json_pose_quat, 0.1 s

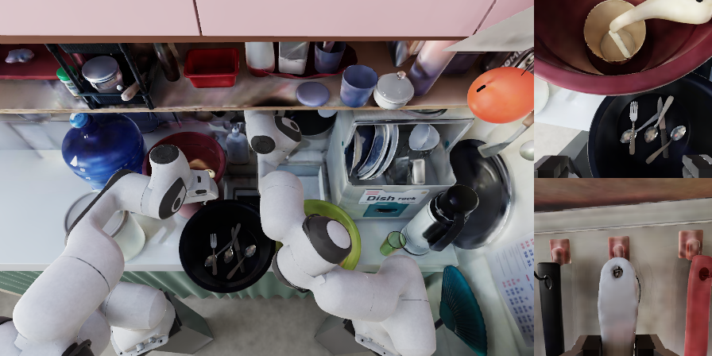R 675 31 474, 98 12 -14, 11 -99 -4, 20. L 302 238 324, 0 1 -100, 18 -98 0, 77. Camera -135 -12 1233, 51 0 -86, 0 -100 0
{"right": {"position": [0.675, 0.031, 0.474], "rotation": [0.051, -0.753, -0.030, -0.655], "gripper": 0.020}, "left": {"position": [0.302, 0.238, 0.324], "rotation": [0.003, -0.996, -0.089, -0.001], "gripper": 0.077}}

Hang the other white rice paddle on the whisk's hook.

{"right": {"position": [0.677, 0.033, 0.476], "rotation": [0.037, -0.757, -0.032, -0.652], "gripper": 0.013}, "left": {"position": [0.302, 0.237, 0.324], "gripper": 0.078}}
